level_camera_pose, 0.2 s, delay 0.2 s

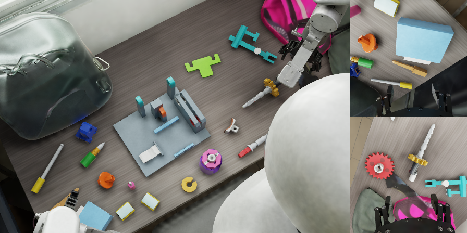R 323 1036 502, 0 100 0, -87 0 50, 71. L -268 1099 121, -19 95 25, -37 17 -91, 71. Camera 1220, 0 95 32, 100 0 0
R581759375500600500413500550071 L433775280481595525463517409071

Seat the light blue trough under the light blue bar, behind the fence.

R581759375500600499413500550071 L434780279480596519452508412071
